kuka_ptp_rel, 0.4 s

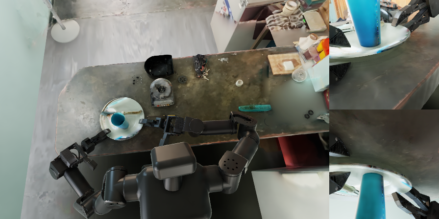R joints -59 -44 90 -130 36 16 26, 339 136 24, 30 83 -47, 16 44 88, 26. L joints 16 30 44 -93 -3 -84 -79, 300 344 24, 57 -68 -46, -29 36 -89, 26. Camera 52 13 1136, 30 -2 -95, -10 -99 -2

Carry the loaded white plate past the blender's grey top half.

R: PTP_REL {A1 -0.10, A2 -1.82, A3 -0.25, A4 -1.45, A5 -0.43, A6 -0.44, A7 -0.13}
R: GRIP(28.4)
L: PTP_REL {A1 1.21, A2 1.16, A3 0.55, A4 0.33, A5 1.49, A6 -0.25, A7 0.14}
L: GRIP(27.7)
